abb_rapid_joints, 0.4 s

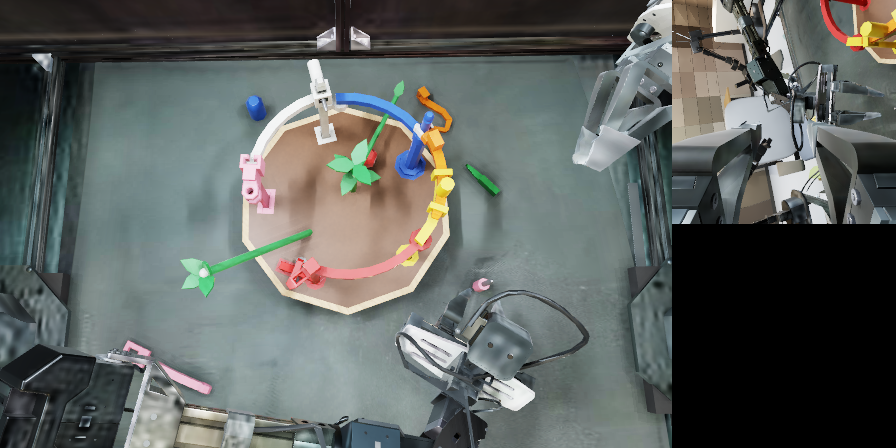R joints -66 -4 13 61 107 -24, 147 -198 319, -68 59 -43, 38 -22 -90, 34. L joints -12 53 -33 64 65 -99, 43 -165 74, 74 -43 -52, 50 87 0, 30. Camera 2 5 718, 22 1 -98, -1 -100 -1
T_ROB_R: MoveAbsJ [-66.0,-4.3,13.5,60.9,107.0,-24.4], vmax, fine, tool0;
T_ROB_R: g_MoveTo 33.7;
T_ROB_L: MoveAbsJ [-11.5,52.7,-32.7,63.9,65.1,-99.2], vmax, fine, tool0;
T_ROB_L: g_MoveTo 29.7;

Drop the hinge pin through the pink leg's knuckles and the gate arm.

T_ROB_R: MoveAbsJ [-66.0,-4.3,13.5,60.9,107.1,-24.4], vmax, fine, tool0;
T_ROB_R: g_MoveTo 34.8;
T_ROB_L: MoveAbsJ [-10.5,55.0,-34.7,64.2,64.2,-98.6], vmax, fine, tool0;
T_ROB_L: g_MoveTo 30.6;
